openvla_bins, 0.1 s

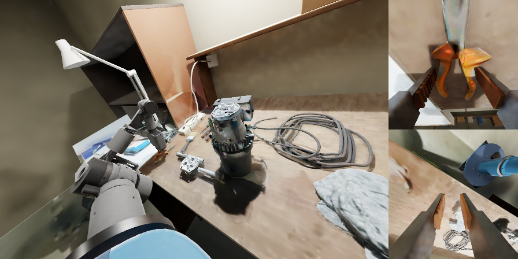R 359 157 -84, 32 80 51, -94 20 28, 20. L -191 143 741, 19 88 43, 63 22 -74, 51. Base. Head 57 42. Camera 441, -32 -80 -50

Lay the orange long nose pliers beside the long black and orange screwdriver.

128 128 128 128 128 128 73 124 119 122 128 128 128 34 128 128 128 128 128
